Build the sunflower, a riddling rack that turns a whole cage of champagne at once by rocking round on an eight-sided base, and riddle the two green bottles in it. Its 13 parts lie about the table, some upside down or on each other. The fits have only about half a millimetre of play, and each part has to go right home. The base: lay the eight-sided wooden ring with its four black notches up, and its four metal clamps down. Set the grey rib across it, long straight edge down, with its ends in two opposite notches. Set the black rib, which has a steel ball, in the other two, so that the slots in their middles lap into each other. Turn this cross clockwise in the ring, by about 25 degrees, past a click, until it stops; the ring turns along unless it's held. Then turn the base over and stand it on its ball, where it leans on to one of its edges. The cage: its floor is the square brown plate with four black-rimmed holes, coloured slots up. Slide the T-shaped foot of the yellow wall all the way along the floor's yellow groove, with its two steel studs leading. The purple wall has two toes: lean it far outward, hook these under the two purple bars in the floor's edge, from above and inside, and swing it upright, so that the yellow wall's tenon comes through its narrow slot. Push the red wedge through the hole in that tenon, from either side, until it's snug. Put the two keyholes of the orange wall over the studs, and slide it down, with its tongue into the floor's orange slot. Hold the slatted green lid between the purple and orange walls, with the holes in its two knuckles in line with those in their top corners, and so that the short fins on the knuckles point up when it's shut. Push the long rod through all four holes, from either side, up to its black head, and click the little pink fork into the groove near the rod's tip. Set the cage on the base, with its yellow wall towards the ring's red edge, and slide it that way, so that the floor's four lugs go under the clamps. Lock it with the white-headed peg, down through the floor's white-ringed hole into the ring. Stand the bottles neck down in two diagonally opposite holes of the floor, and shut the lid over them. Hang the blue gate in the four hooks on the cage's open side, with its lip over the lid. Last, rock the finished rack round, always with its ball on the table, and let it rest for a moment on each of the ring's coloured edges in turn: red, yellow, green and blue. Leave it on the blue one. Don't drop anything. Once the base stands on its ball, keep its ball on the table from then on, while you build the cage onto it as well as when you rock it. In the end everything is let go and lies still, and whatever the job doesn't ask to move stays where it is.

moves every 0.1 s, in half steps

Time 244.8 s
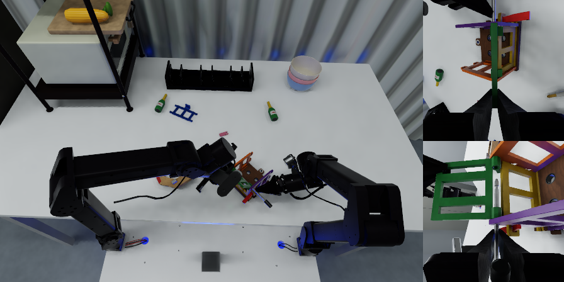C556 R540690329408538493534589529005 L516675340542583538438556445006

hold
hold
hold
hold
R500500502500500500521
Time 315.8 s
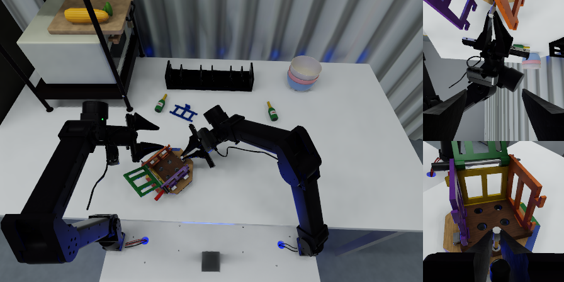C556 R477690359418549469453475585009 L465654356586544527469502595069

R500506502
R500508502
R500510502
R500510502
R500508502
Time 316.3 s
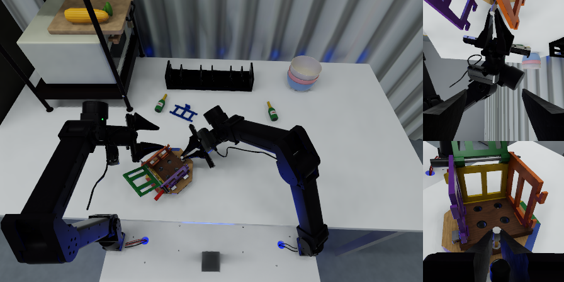C556 R476692359418549469453475585009 L465654356586544527469502595069

R502506502
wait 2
R500508502
R501512504
R501514504500498498492
R501514504
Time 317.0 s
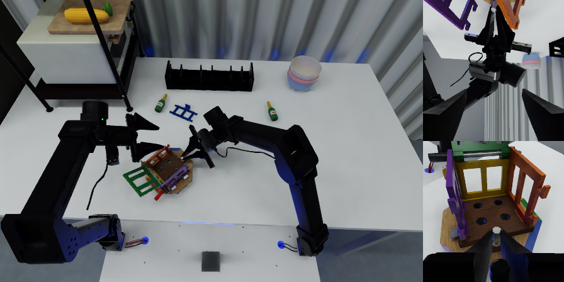C556 R476694360419549469452475584009 L465654356586544527469502595069

R501514504
R501514504500500498492
R501510504
R500504502
hold
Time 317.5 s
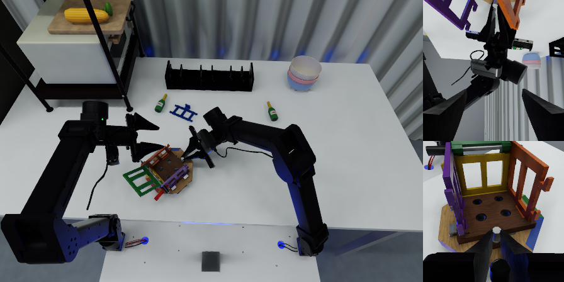C556 R476696361419549468452476584009 L465654356586544527469502595069

hold
hold
R502502500500500498516
R502502500500500498516
R500504500500500498513
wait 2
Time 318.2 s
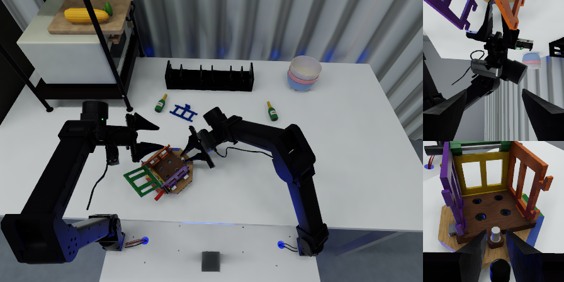C556 R477696361419550468452476584024 L465654356586544527469502595069

hold
hold
R519488507
R541476516
R557476532499510496524
R560480542499516494524
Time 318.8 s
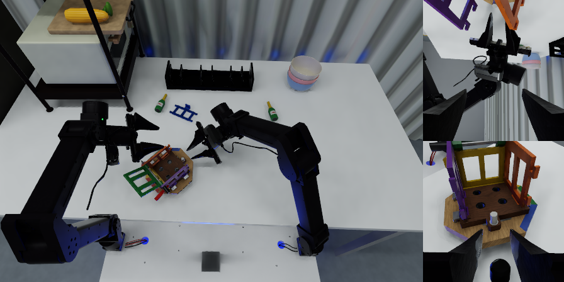C556 R484693365419552471455477586039 L465654356586544527469502595069

R570504567496536486514
R583528585491554477500
R596536604488570475500
R600532609489578479500
R608526604490580483500
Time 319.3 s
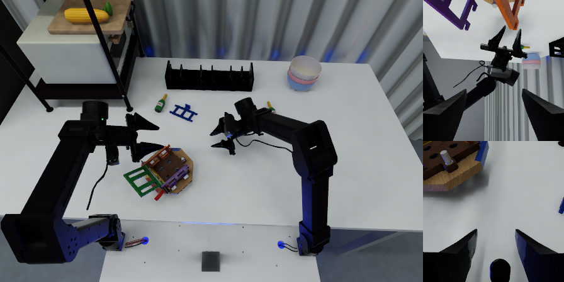C556 R505700386424565504496488599047 L465654356586544527469502595069

R613520601490582487500
R622514594493584493500
R626512587493586497500
R632506578496586501500
R638500573499588504500
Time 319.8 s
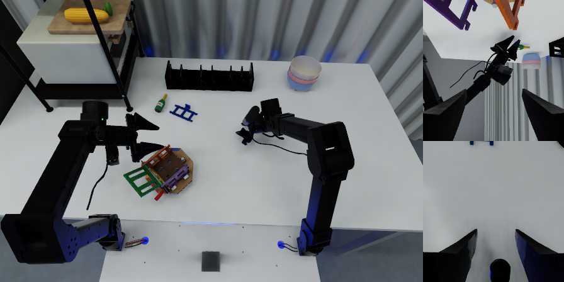C556 R535706405445571544557493582047 L465654356586544527469502595069

R642494563501588508500
R647490554504588512500
R639486541508582513500
R632482532510578515500
R598482520512558512500
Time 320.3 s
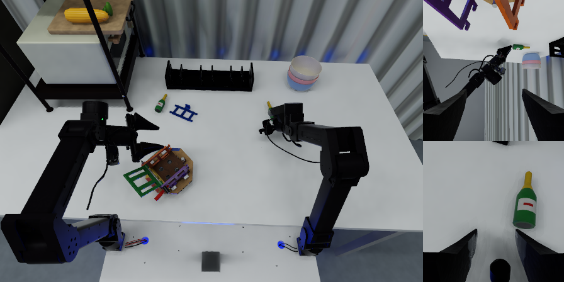C556 R566706413478568570595498532047 L465654356586544527469502595069

R573482514511544508500
R536484509509522505500
R515486506507510503500
R505488503504504501500
R503490504
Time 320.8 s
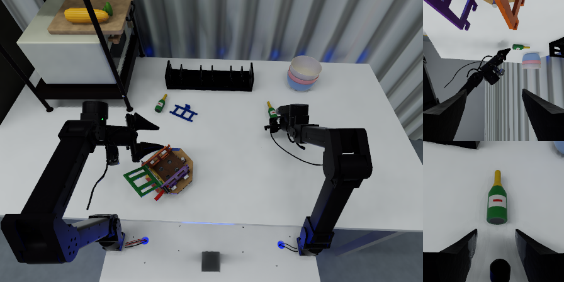C556 R573705414486566574598500519047 L465654356586544527469502595069

R503490504
R503490504
R503492504
R502494502
hold
